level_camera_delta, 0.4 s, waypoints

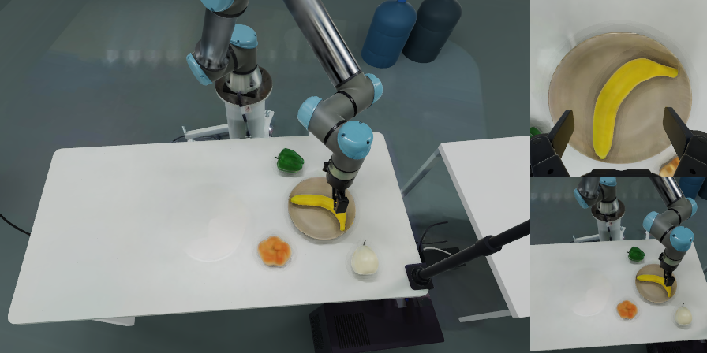R 221 871 410, 3 100 -1, 8 -1 -100, 88. Camera 970, 2 88 48, 100 -2 0

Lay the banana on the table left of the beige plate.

R483534515502542503500
